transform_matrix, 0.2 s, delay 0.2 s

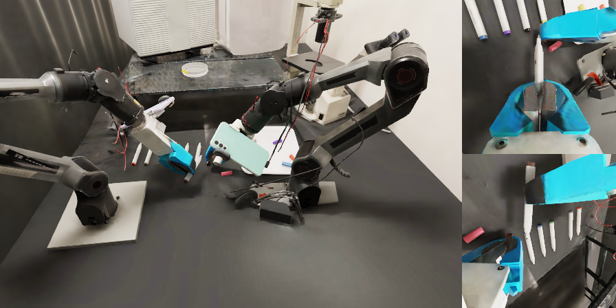R 143 -29 36, 29 53 -80, 33 73 60, 9. L 71 34 66, 3 -56 -83, -35 -78 52, 10. Camera -499 -22 569, 78 -8 -62, -11 -99 -1
right matrix: -0.901 0.326 0.285 0.143 0.431 0.733 0.526 -0.029 -0.037 0.597 -0.801 0.036; gripper: 0.009
left matrix: 0.938 -0.346 0.032 0.071 -0.270 -0.781 -0.563 0.034 0.220 0.519 -0.826 0.066; gripper: 0.010

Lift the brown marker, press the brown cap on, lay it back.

right matrix: -0.898 0.305 0.317 0.152 0.438 0.687 0.579 -0.009 -0.041 0.659 -0.751 0.054; gripper: 0.000
left matrix: 0.940 -0.341 0.011 0.065 -0.280 -0.789 -0.547 0.039 0.195 0.511 -0.837 0.061; gripper: 0.000
